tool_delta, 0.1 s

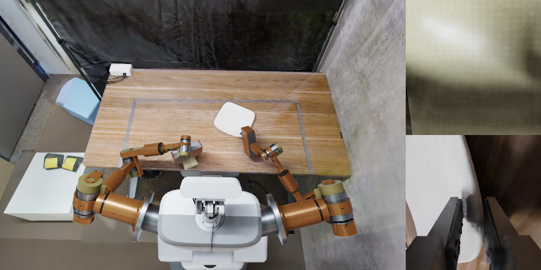R 211 1228 673, -23 63 74, 19 78 -60, 10. L -98 1239 531, -4 100 8, 89 0 45, 71. Camera 1252, -1 88 48, 100 1 0

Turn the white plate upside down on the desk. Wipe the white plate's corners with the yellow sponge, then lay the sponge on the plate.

R500500501500500500490 L500500500500500500496
